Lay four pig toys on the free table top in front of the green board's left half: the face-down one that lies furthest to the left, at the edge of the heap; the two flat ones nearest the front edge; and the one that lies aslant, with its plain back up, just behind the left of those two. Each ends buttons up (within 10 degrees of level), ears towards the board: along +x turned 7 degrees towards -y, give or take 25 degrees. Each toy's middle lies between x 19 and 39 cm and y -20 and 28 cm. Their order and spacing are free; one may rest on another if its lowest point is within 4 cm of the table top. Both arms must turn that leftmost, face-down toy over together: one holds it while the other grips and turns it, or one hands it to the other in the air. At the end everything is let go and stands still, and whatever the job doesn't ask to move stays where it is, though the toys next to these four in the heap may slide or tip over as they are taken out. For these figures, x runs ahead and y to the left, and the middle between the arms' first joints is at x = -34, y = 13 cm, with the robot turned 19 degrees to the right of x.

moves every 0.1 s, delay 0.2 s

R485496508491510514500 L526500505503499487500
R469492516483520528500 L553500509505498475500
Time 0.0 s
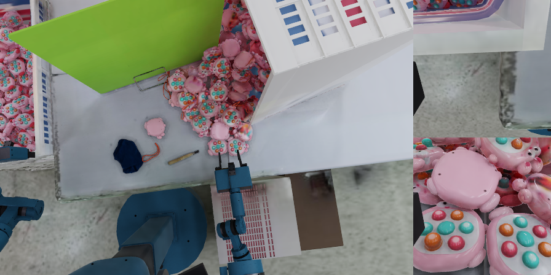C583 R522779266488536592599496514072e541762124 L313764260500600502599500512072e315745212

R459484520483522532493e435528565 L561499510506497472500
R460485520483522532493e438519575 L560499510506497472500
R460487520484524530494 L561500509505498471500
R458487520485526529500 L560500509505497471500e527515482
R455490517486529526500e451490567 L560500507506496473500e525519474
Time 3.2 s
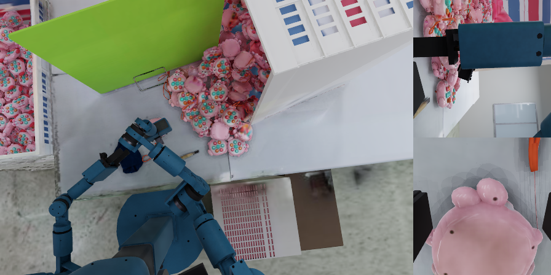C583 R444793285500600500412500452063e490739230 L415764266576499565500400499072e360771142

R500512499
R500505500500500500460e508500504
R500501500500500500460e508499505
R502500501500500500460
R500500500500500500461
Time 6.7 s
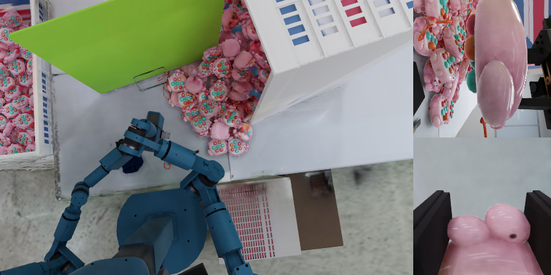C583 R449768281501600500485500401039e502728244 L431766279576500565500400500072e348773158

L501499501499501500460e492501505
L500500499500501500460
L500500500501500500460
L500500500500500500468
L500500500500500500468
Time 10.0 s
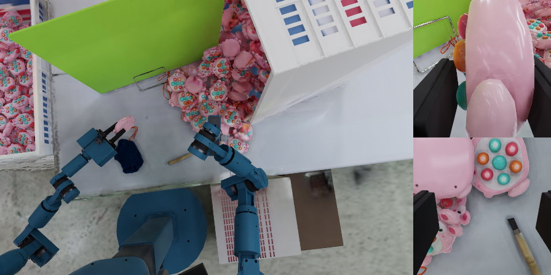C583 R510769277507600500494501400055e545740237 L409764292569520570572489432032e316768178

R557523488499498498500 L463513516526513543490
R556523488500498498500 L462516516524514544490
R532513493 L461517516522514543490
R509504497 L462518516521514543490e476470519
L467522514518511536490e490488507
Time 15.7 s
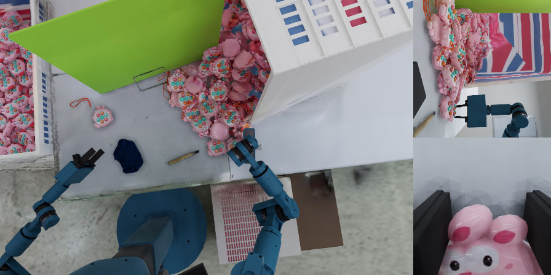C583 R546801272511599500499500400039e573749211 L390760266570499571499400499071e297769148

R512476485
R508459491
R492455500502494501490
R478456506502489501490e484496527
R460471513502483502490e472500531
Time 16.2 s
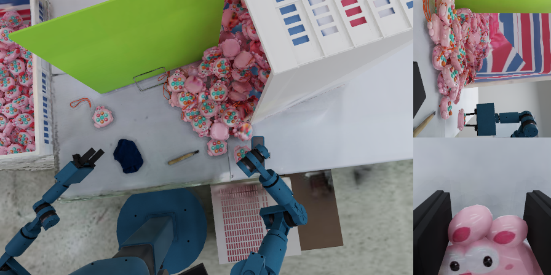C583 R552788262511599499501499400039e579747207 L390760266570499571499400499071e297769147

R445485519503477504490
R442489518503476503490
R442490518503476503490
R443491519503475503490
R443491520503476502490e464495525
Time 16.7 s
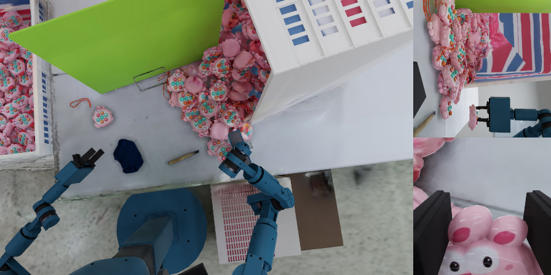C583 R528776269506600507538504407039e566745222 L390760266570499571499400499071e297769147

R444494523504476501490e463494523
R443497526504475501490
R446501528505476500490
R449503531506477499490
R449504532506477498490
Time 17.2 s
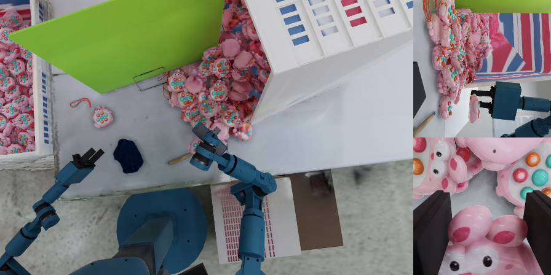C583 R497774282497599514576511436039e549740235 L390760266570499571499400499071e297769147

R450503533506476498490
R450504532505476499490e465490513
R450504532506477499490e462491510
R449505531506477499490
R450504532506477499490
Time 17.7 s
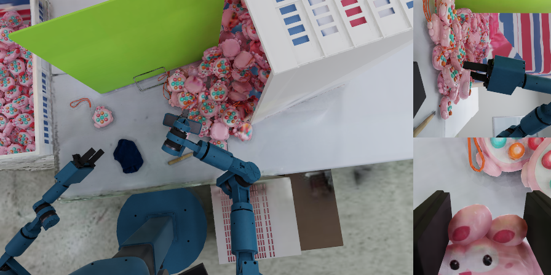C583 R470776300491597523597514479039e532733244 L390760266570499571499400499071e297769147

R451505532505478499490
R453507531505479498490e455485504
R463516528504485499490e456491498
R466524523502490500490
R478529518501495499490
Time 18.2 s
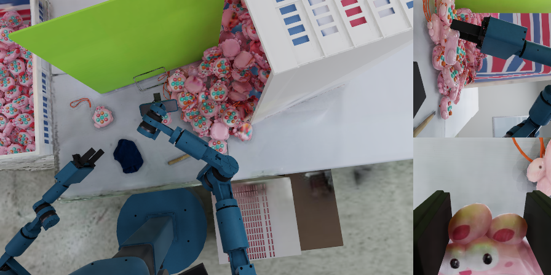C583 R446779317483595527597512520039e514725249 L390760266570499571499400499071e297769147

R487532514
R492523506
R499515501
R499507499
hold
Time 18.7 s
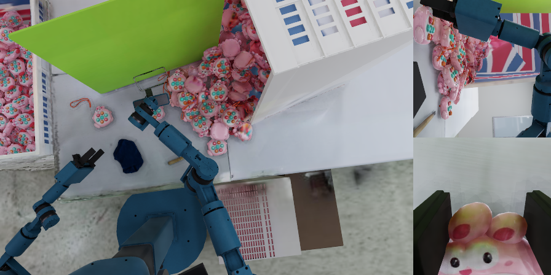C583 R435794326480594528595512529039e497721246 L390760266570499571499400499071e297769147

hold
hold
hold
R500500500500500500515
R500500500500500500515
R500500500500500500511
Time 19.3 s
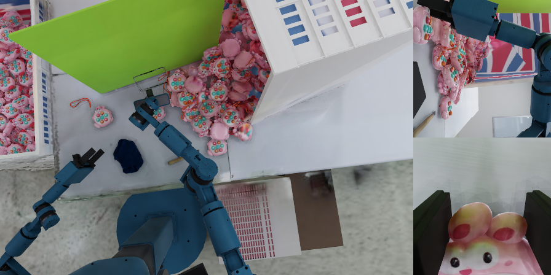C583 R435795326480594528595512529039e496722246 L390760266570499571499400499071e297769147

hold
hold
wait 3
R504482498
R507464495
R518462486498507502500
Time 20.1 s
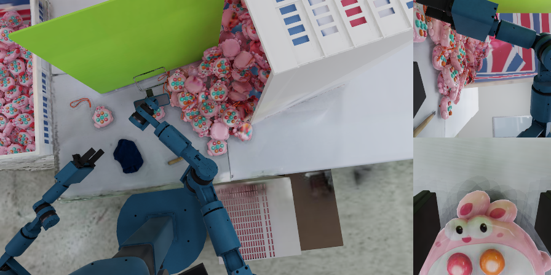C583 R435795326480594528595512529054e496722246 L390760266570499571499400499071e297769147

R528466476495513503500
R535473470494515504500
R540479467493518504500
R542484465493518504500e528527487
R543488463492518504500e523529483
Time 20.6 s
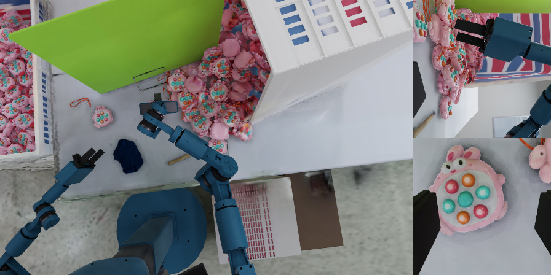C583 R448776313481595523598517508054e515727248 L390760266570499571499400499071e297769147

R542494461492519504504
R543498462493519503500
R544502462492519502500
R544503462492519502500
R546505466492519503500
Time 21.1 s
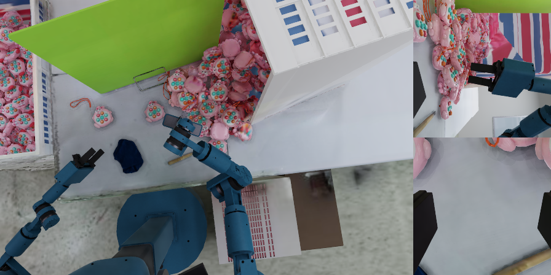C583 R472772292483597516593521469057e529740239 L390760266570499571499400499071e297769147

R549508471492519502500e519523474
R552511478492519501500e519519476
R554514484492520501500
R556515488493520501500
R556516490493520501500
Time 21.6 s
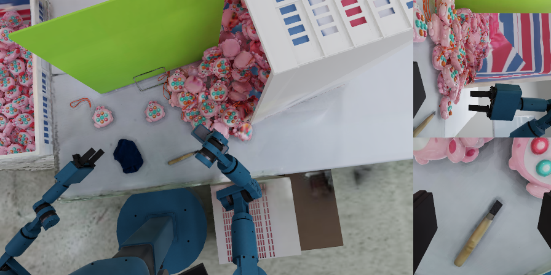C583 R499775277484598507574517434057e541751227 L390760266570499571499400499071e297769147

R532509495495511500500
R508502499
hold
hold
hold
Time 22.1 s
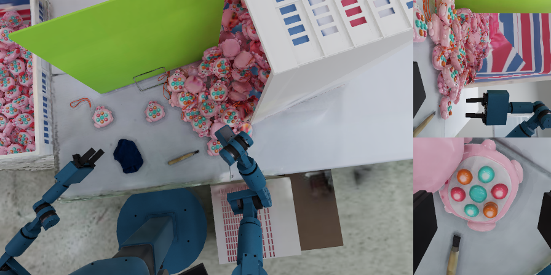C583 R517780273484599502557511419057e551754220 L390760266570499571499400499071e297769147

R483508490500499500500
R466516481501498500500
R466523482
R472527485499498500500
R483528491
R492529497
R497522498
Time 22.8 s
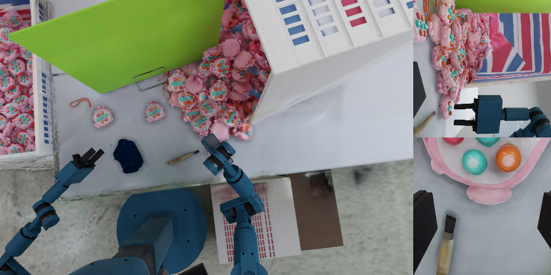C583 R502791266484599502560511420057e544760213 L390760266570499571499400499071e297769147

R499514498
R500506500500500500460
R500501500500500500460
R500500500500500500460
R500500500500500500469
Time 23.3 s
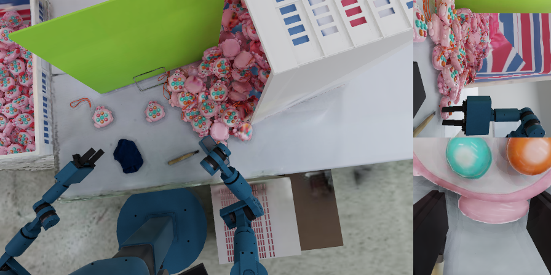C583 R500799266484599502560511420038e544762209 L390760266570499571499400499071e297769147

R500500500500500500469
R500500500500500500469
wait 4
R500499492
R501498483
R501498481
R500498481
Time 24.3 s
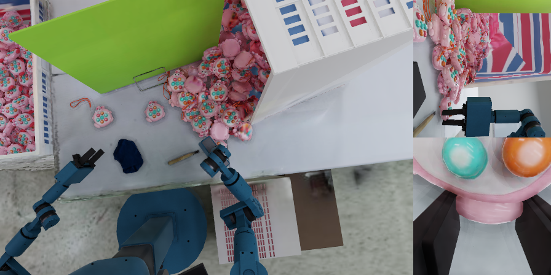C583 R500799264484599502560511421031e544763208 L390760266570499571499400499071e297769147

R500498481
R501498480
R501487479
R501476479
R492463489e475499514
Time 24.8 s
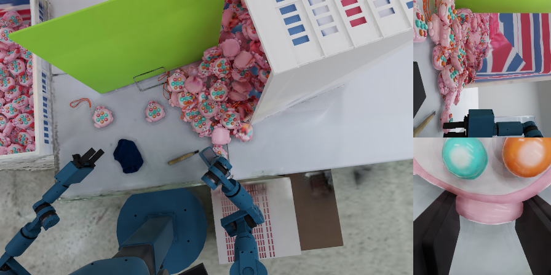C583 R501797254484599502560511421031e545765201 L390760266570499571499400499071e297769147

R484454497501499501490e463493529
R462465505502497502490
R445478511503497501490
R438484511503496501490
R438487511502495501490
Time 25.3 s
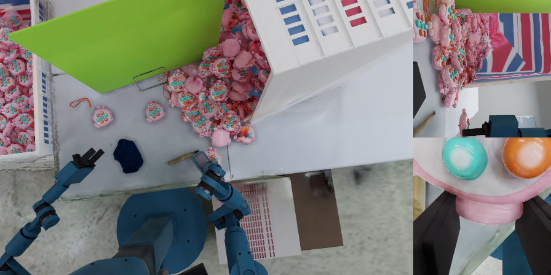C583 R491779249484599502561512422031e529763211 L390760266570499571499400499071e297769147

R438490514502496501490
R440493518503496501490e475481521
R442499523502496501490e481479523
R445502528502496501490
R446503531503496501490
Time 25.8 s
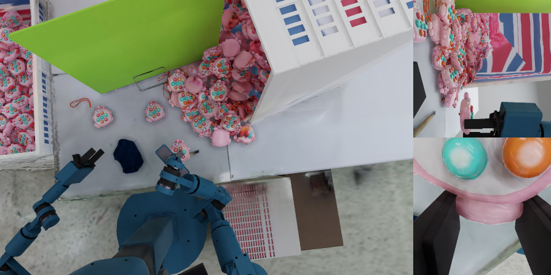C583 R457774257481598505566516427031e510754221 L390760266570499571499400499071e297769147

R447505531503496500490
R448506531502497500490e478469523
R447506531502497500490e477465523
R451507531502496500490
R451509530502496501490
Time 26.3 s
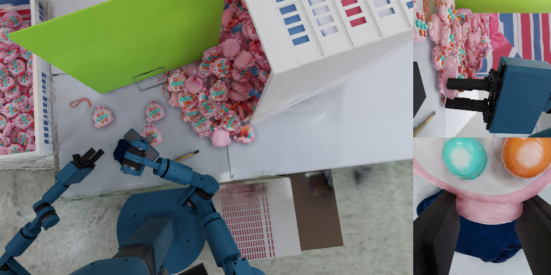C583 R427777274479597508571521433031e497741232 L390760266570499571499400499071e297769147

R461518526
R471528522501499499490e478471507
R480533518e487473510
R491535518
R497525509
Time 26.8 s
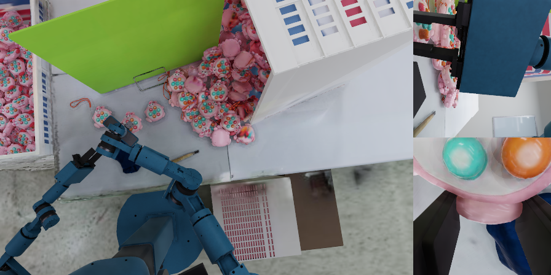C583 R405788288477597509574523436031e483725237 L390760266570499571499400499071e297769147

R502514504
R501507500
hold
hold
hold
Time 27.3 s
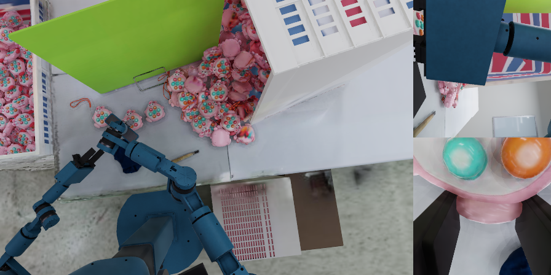C583 R404797292478597510574523437031e480719239 L390760266570499571499400499071e297769147

R500500500500500500527
R500500500500500500527
R500500500500500500521
R500500500500500500506
hold
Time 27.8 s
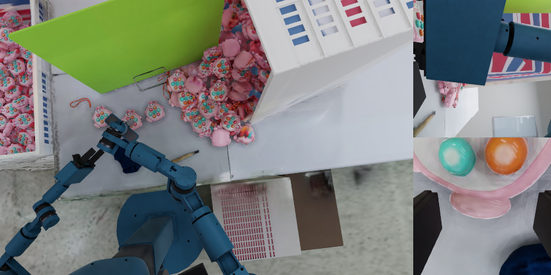C583 R404797292478597510574523437055e480719239 L390760266570499571499400499071e297769147

hold
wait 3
R503481495
R506461491
R524461492499507500500
R542466493498514500500
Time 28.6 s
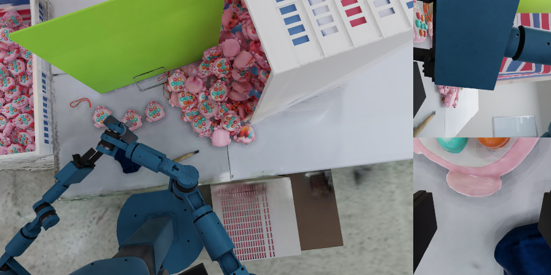C583 R404795290478597510574523437058e482719240 L390760266570499571499400499071e297769147

R553472495498517500492
R557476494498518500492
R558481493498518500493e540523497
R560485494498519499500e535526492
R559490493499520500500
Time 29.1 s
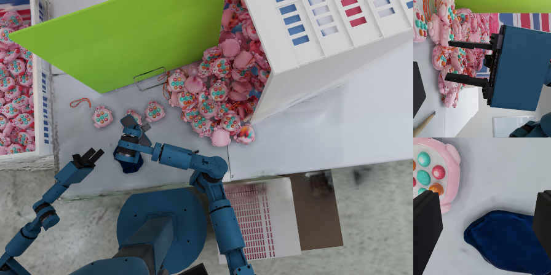C583 R429775285482598512553520418050e507724247 L390760266570499571499400499071e297769147

R561496492499519500500
R562500492499519500500
R562502492499519500500e532526481
R562503492498519500500e530525478
R561504491498520500500
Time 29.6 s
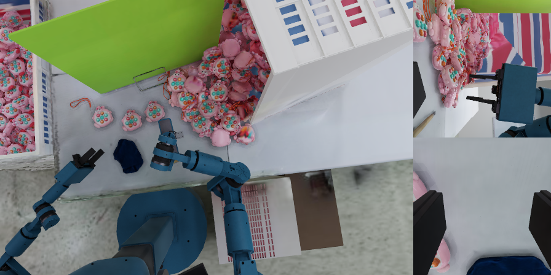C583 R463771281489598515519517403047e528736242 L390760266570499571499400499071e297769147

R562503494500519500500
R563505495500519500500
R563506496499519500500
R563506498500519500500e530513475
R563507498500520500500e527514473
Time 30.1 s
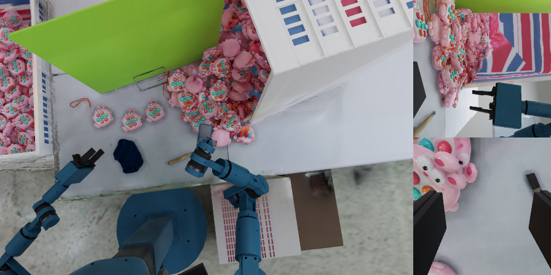C583 R496773278494598517483515403047e546746231 L390760266570499571499400499071e297769147

R562508498500520501500
R536505499500511500500
R509501499
hold
hold
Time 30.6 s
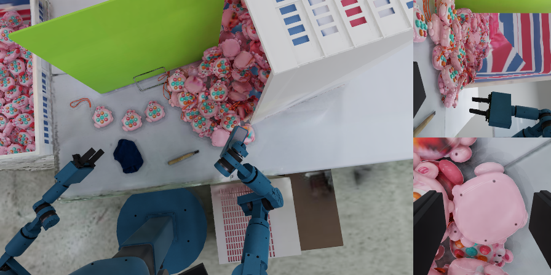C583 R523776277499598517456515412047e560751219 L390760266570499571499400499071e297769147

R505517489504499498500
R511534479508499496500
R511539482506499497495
R508539489503499498495
R505534498e498513475
R502531504e492511484
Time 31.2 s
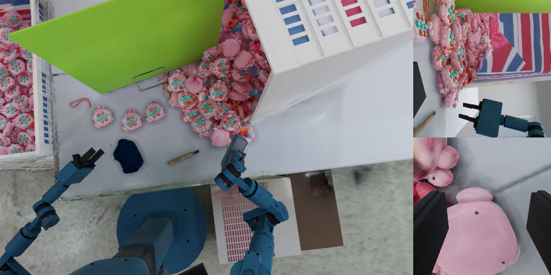C583 R526789272502596527458525413044e565756206 L390760266570499571499400499071e297769147

R500519503
R501508500
R501504505
R502502509
R500500510
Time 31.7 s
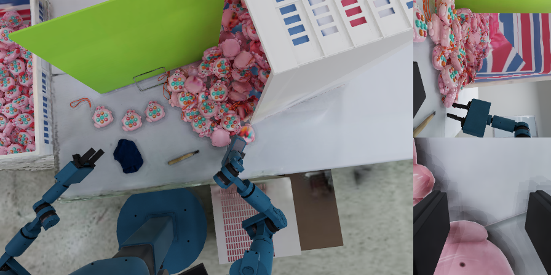C583 R527800273503596527458526413043e565759199 L390760266570499571499400499071e297769147

R497500510
R494501508
R493501507
R497500504500500500492
R500500502500500500492e495502500
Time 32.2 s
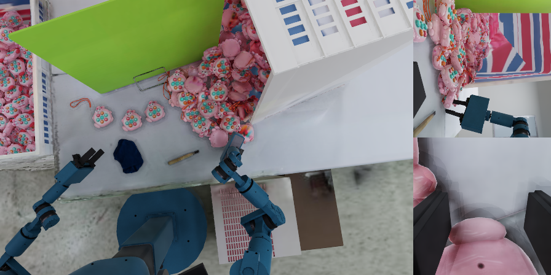C583 R525801277503596527459525412042e563759202 L390760266570499571499400499071e297769147

R500500500500500500500
R500500500
R501500504
hold
hold
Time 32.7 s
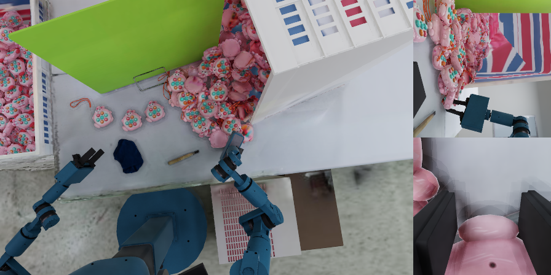C583 R525801278503596526459525412034e562759202 L390760266570499571499400499071e297769147

hold
hold
R500500500501501500466
R500499500501501500466
R500500500500500500470
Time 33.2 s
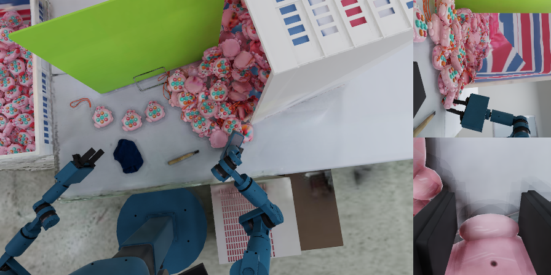C583 R525800278503596527459526413033e562759202 L390760266570499571499400499071e297769147

R500500500500500500470
R500500500500500500470
hold
hold
R503497493 L506501500
R505495485 L512502501500501500500
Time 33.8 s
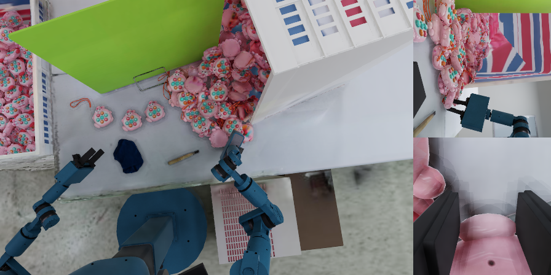C583 R525800278503596527459526413031e562759202 L390760266570499571499400499071e297769147

R505495483 L514501501
R506495484 L514502501500502501500
R506489482 L514501502e506502508
R506483480e499504491 L514501502
R502469487e489503507 L514501501500501500500
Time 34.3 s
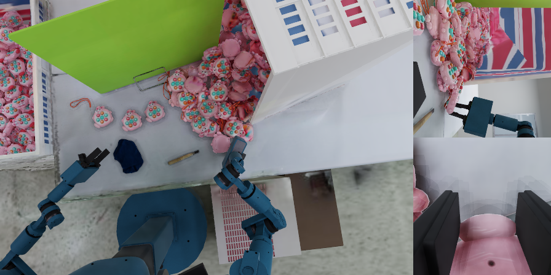C583 R528797271503596527459526413031e564760199 L396761267571499570500400499071e301770149

R496456493500501500490 L514501501500502499500
R475460500498507501490 L513501502
R456469503496512502490 L513501502500501500500
R444478505495513503490 L514501501
R440484506494514503490e424494531 L514501501500501500500
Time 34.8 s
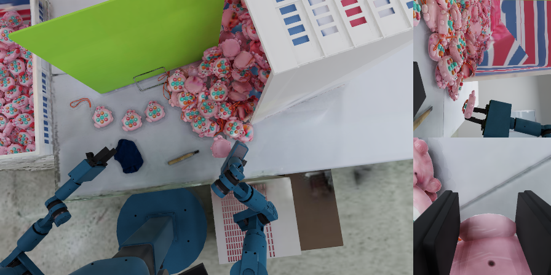C583 R523780265506597523451523416031e553759207 L403762268573499569499400500071e306772152

R438486505494514503490e425491524 L514501501500502500500e506501508
R437486504494514503490 L514501502
R438488504493514502490 L514502502500501500500
R438489504493515502490 L513501501
R439491504494515501490 L513501501500502500500
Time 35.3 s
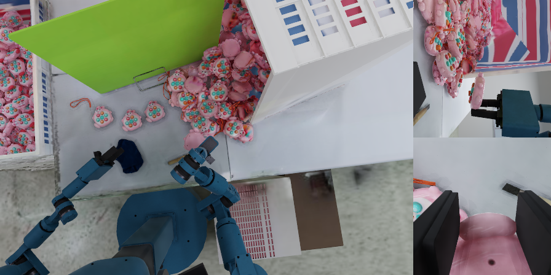C583 R492772267506599509428511432031e517754223 L411763268574499567499400500071e311773155

R439493504494514500490 L514502502e505500509
R439494503493514499490e460470512 L514501502
R439493503493515499490e469466517 L514501501500501500500
R441493504494515499490 L508500501
R441493504494514499490
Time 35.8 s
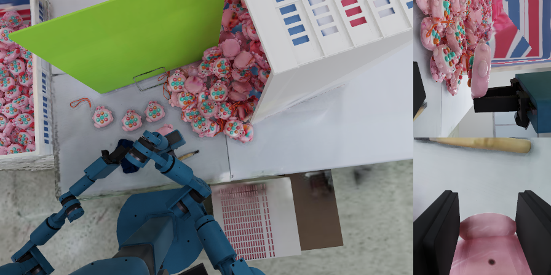C583 R462769269506600496412503453031e491743228 L417764269576499565499400500071e315773158

R469495504497507499490
R497497503
hold
hold
hold
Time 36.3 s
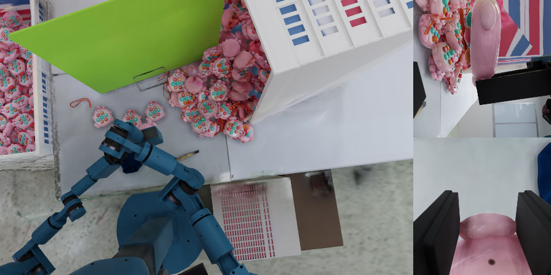C583 R440766270506599487404501470031e485727237 L419764269576499565499400500071e317773160

L511502510501500501500
L523503519502500502500
L525501522503500502500
L524501521502500502500
L518500516
L513499511
L507500505500500500460
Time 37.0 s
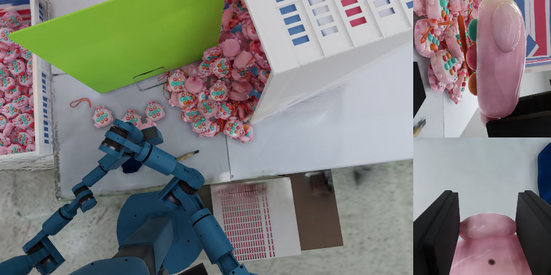C583 R440766270506599487404501470031e485727237 L430766279576500565503400497071e326773168

L501499501501500500460
L500500500500500500460
L500500500500500500460
L500500500500500500467
L500501500500500500467
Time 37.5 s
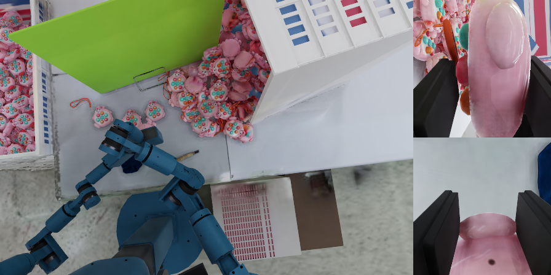C583 R440766270506599487404502470031e485727237 L433765281576500565503400496033e329772171

L500499500500500500467
hold
hold
hold
hold
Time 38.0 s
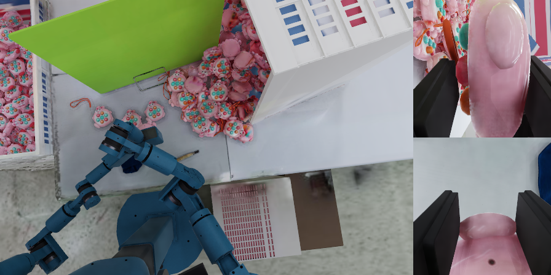C583 R440766270506599487404502471031e485727237 L433765281576500565503400496033e329772171

R500500500500500500516
R500500500500500500516
R500500500500500500511
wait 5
R505481502
R510462504
R529472505502500501500
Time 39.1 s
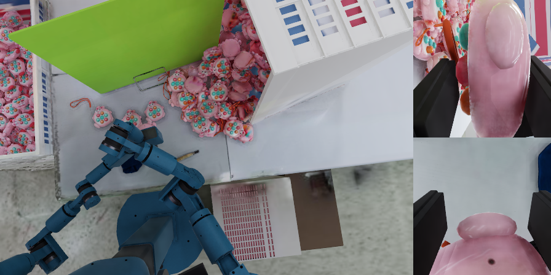C583 R441765270506599487405502470046e486728238 L433765281576500565503400496032e329772170

R546489504504500502500e541513511
R553500502504501502500e551519509 L481499500509494520490
R556503502504500502500 L462497499518488539490
R557505502504501501500 L456494499519485542490
R555504502504501502500 L457496498519485543490
